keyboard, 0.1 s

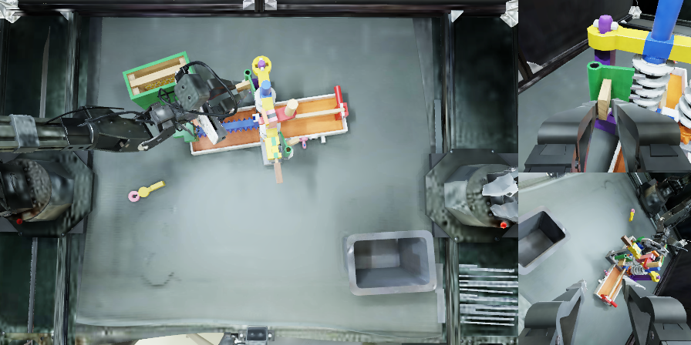R 287 381 -5, -68 73 0, -60 -56 58, 40. L -41 624 216, 82 29 49, 52 0 -86, 12. Camera 717, 0 100 7, 100 0 0

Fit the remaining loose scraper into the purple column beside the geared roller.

L> d1 r1 x1
